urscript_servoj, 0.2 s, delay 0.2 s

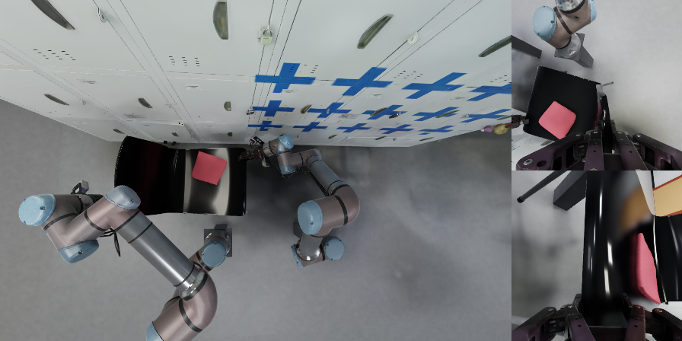R joints 103 -55 107 -140 -41 8, 486 153 30, -19 73 -66, 1 67 74, 58. L joints 129 -95 80 -68 -98 28, 257 634 421, 0 -19 -98, -21 96 -18, 14. Camera 301 202 1327, 9 -9 -99, -1 -100 9
servoj([1.7953, -0.9613, 1.8761, -2.4408, -0.7152, 0.1374]) # right
rq_move(86) # right
servoj([2.2545, -1.6514, 1.3924, -1.1815, -1.7054, 0.4958]) # left
rq_move(215) # left

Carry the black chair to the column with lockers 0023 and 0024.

servoj([1.8566, -0.9173, 1.8227, -2.5093, -0.7014, 0.2306]) # right
rq_move(118) # right
servoj([2.3149, -1.5765, 1.3170, -1.1743, -1.7002, 0.5590]) # left
rq_move(255) # left
